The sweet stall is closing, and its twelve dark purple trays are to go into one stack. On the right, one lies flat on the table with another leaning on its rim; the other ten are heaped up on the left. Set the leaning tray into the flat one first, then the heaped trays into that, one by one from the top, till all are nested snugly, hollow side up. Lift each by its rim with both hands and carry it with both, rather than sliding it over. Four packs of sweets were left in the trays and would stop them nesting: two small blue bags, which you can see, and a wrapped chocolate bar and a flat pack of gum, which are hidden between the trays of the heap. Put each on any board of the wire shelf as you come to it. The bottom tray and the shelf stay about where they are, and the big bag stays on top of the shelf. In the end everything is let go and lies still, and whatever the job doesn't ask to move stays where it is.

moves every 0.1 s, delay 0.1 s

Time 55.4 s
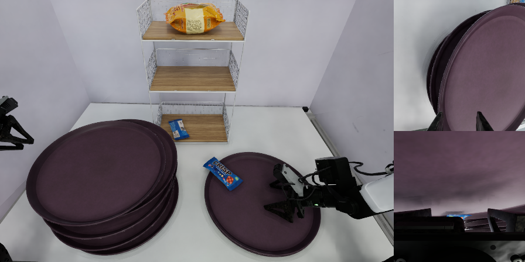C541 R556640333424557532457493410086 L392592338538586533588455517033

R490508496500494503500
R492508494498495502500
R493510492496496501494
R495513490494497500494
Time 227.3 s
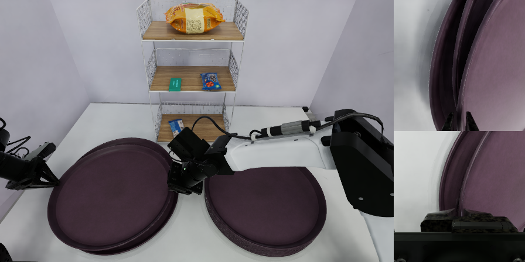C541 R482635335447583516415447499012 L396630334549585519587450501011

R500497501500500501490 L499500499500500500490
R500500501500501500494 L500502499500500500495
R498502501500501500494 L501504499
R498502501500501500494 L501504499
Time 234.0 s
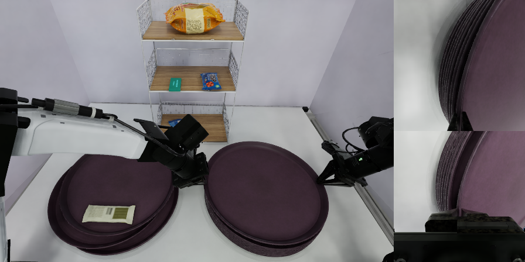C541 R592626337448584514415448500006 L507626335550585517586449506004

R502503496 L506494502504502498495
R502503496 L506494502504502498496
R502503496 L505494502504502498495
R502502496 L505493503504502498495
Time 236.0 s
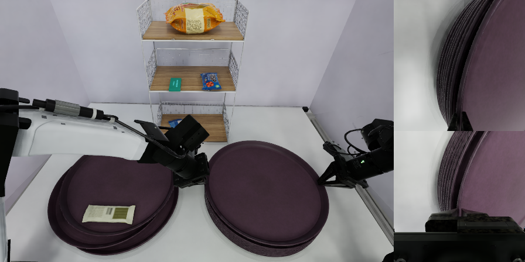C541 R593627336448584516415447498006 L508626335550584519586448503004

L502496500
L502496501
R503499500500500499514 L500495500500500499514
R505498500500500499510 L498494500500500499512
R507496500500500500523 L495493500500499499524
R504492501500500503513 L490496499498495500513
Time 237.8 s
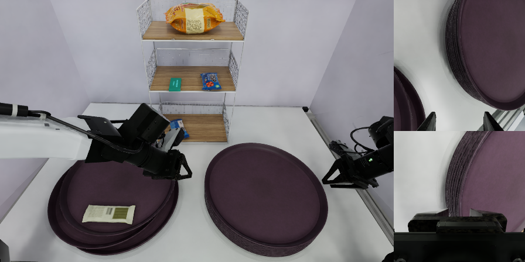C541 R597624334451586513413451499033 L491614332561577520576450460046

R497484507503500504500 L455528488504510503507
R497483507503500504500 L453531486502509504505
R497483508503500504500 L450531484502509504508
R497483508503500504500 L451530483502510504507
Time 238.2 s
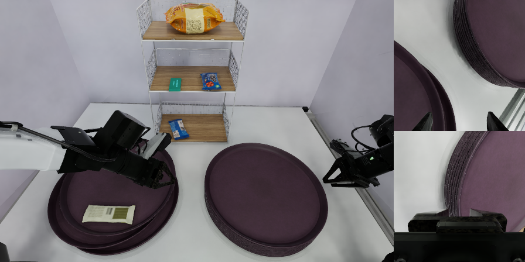C541 R597623334451586513413451499033 L480617330564574520569456443054

R497483507504500504500 L451531481501510504505
R496482507503500504500 L449530479501512504507
R496482507503500504500 L449529477502513504507
R496482507503500504500 L455529477499512504505
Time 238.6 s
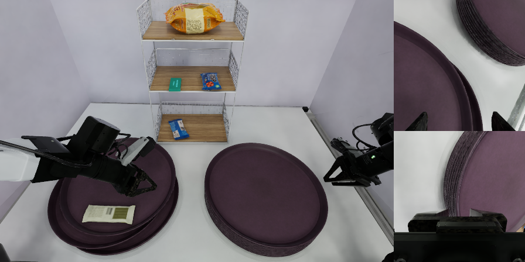C541 R597622334451586513413451499033 L467619329567571521560465429064

R496482507503500504500 L455529474500514505507
R496481506503500504500 L454530470499516505507
R496479506503500504500 L450532466499518506509
R496479507503500504500 L451531462499520506505
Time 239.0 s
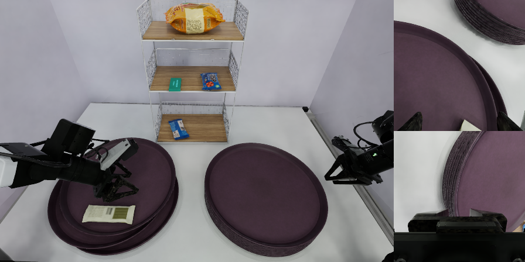C541 R597620335451586513413451499033 L455619329569569523548479415074

R496480506503500504500 L458529460499522505500
R496480506503500504500 L462529457497523504500
R496481505503500504500 L466529456496523504500
R496480506503500504500 L468527455496523503500
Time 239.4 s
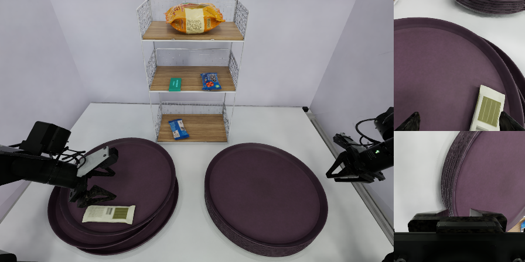C541 R597617335451586514413451499033 L442621327569569521530499405077

R496481506503500504500 L474526456495522502500
R496481506503500504500 L479525457493521501500
R496483506503500504500 L488521462489514499500
R496483506503500504500 L494520466487511498500
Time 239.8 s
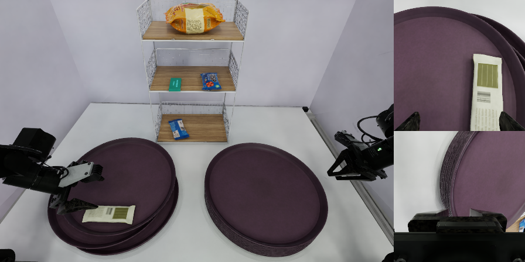C541 R597615335451586514413451499033 L433625323569571515507514401077

R496484506503500504500 L497519470487507497500
R496484506503500504500 L498519472485504497500
R496485506503500504500 L499518474483500497500
R496485506503500504500 L501519474481497497500
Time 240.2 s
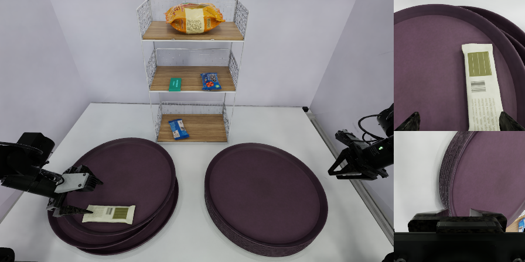C541 R597614335451586514413451499033 L432627322569571511493522403077

R496485506503500504500 L501520474479494497500
R496484506503500504500 L501522473478493496500
R496485507503500504500 L501522472478492496500
R496485507503500504500 L501521471477492496500
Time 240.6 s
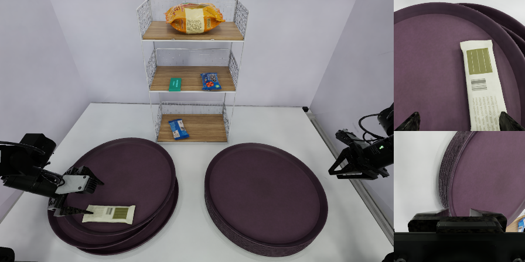C541 R597614335451586513413451499033 L432629323569571510490524403077

R496486506503500504500 L501518471477492497500
R496487506503500504500 L502516472477492496500
R496488506503500504500 L501515471476492496500
R496488506503500504500 L501515470476492496500
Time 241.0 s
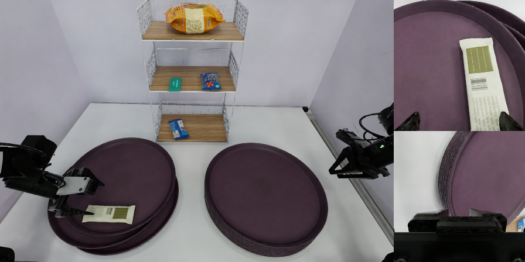C541 R597613335451586513413451499033 L432630323569571511490525404077

R496489506503500504500 L501515470476492497500
R496492504502500504500 L501513472478492497500
R496495502502500504500 L502507479482493498500
R496497501501500503500 L501503487487494498500
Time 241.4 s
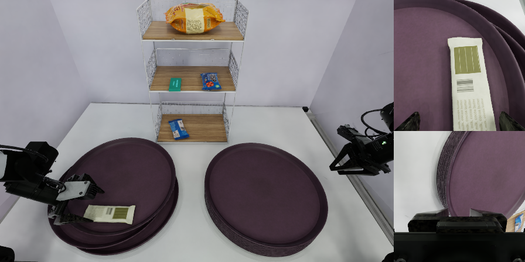C541 R597611336450586515413450498033 L432633318570571505492514401077

R497499501 L501500493492496499500
L500500497496497500500
hold
hold
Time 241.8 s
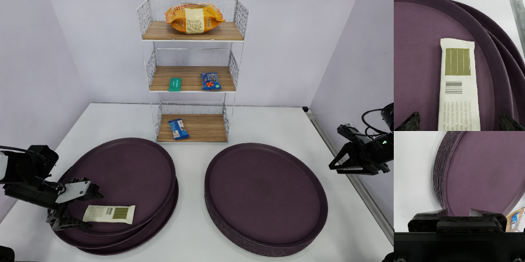C541 R596610336448584516415448498033 L432634315571570501497505400077

hold
hold
hold
hold
L500505502502501501491
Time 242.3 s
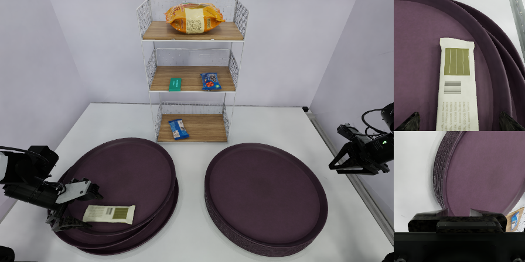C541 R596610336448584516415448498033 L432634315571570501498504400077

L500510502502500501491
L500514502502500501494
L501514503
L501511505
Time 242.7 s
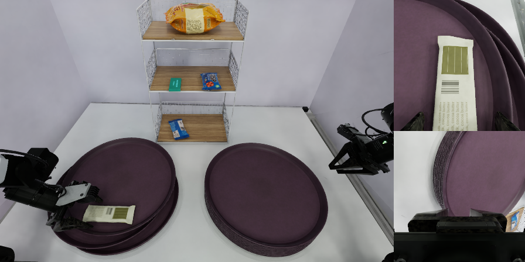C541 R596610336448584516415448498033 L432636315571570502498504400069

L500510506502500501494
L500510505502500501494
L500509503501500501487
L500507503501500501491
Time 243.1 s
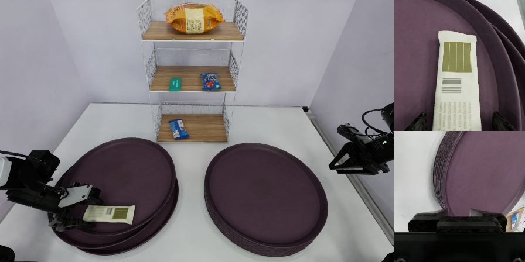C541 R596610336448584516415448498033 L432637315572570503499506400062

L499505502500500501480
L499504501500500502485
L499503500499501502481
L499502501500501502488
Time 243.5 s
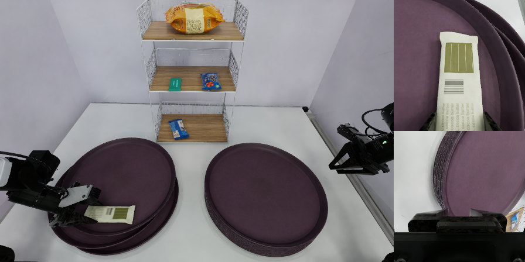C541 R596610336448584516415448498033 L432637316572569504499506400044

L499502501500501502489
L499502501500501502489
hold
L499502501
L499502501
L499502501
L499501501
L499501501
L499501501
L499501501
L498501501
L498502501
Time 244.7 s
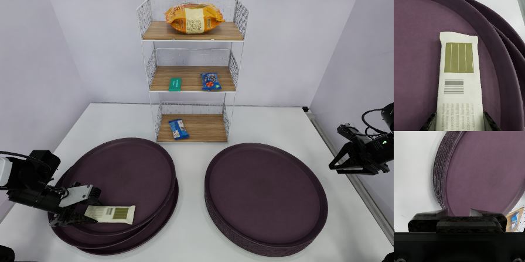C541 R596610336448584516415448498033 L432637316572570504499506400043

L499502501
L499502501
L499502501
L499502501
L499501501
L499501501
L499501501
hold
L499494501
L500486500
L505475504501498500490
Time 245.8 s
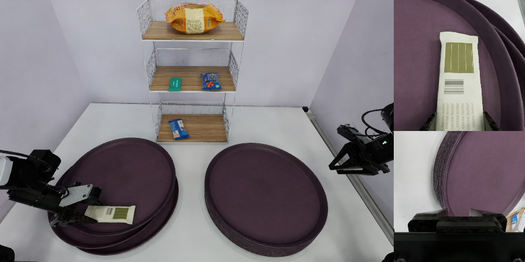C541 R596610336448584516415448498033 L432637316571570503499505400043

L509465508500495499490
L522463516499492496490
L531466523497489493490
L533475522496488492490
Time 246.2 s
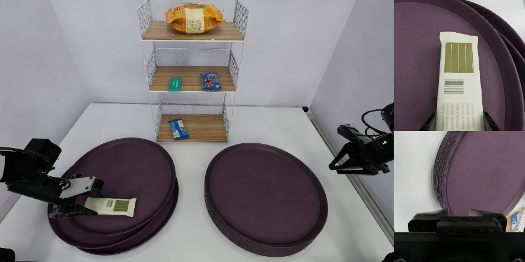C541 R596610336448584516415448498033 L434631319568574506500508400043

L534478528497486492490
L536477535499485492490
L539475541501486492490
L532478536501488491490
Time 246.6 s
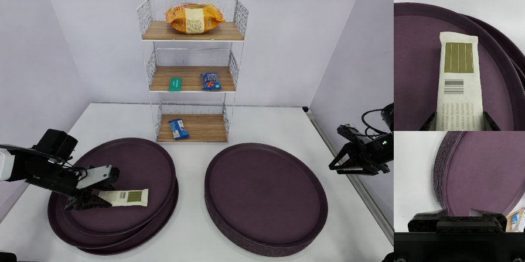C541 R596610336448584516415448498033 L443628324567574509510503401043

L532479536502488491490
L533479536502488491490
L540477540503488492490
L534477534503490491490
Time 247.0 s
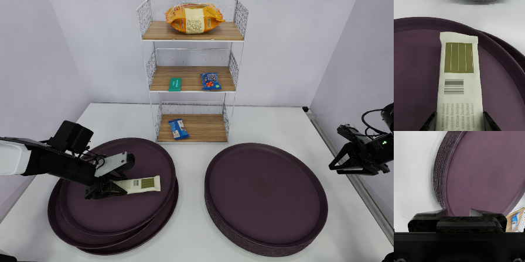C541 R596610336448584516415448498033 L451627332566574515520502402043

L533476536504489491490
L534477537503488491490
L540477541504487491490
L535477534504490491490
